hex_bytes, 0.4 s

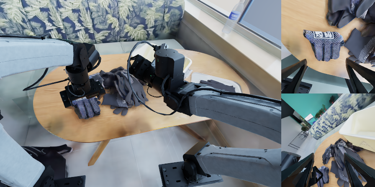R 16 320 437, -47 24 85, 75 62 23, 76. L -182 457 355, -7 99 10, 84 1 54, 98. Camera 544, 6 74 67, 100 -8 0

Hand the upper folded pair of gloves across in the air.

74D6E286287F85081037D800800800800800800000
